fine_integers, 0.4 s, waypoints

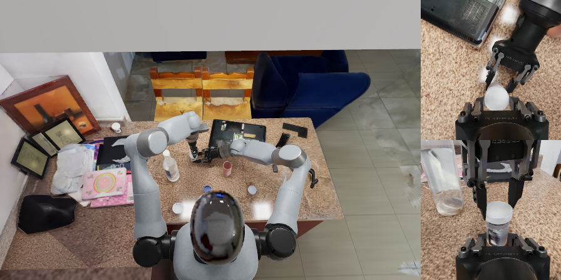R 544 97 15, 9 86 -50, 99 -11 0, 39. L 544 97 71, 0 0 -100, -95 -31 0, 46. Camera -150 23 1272, 55 -2 -84, -3 -100 0
54366,9670,1459,-16836,-15160,-9692,3939,54385,9717,7051,25378,-18461,29,4604

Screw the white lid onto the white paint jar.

54333,9638,1404,-16836,-15165,-9716,0,54380,9693,6493,25393,-18450,34,164
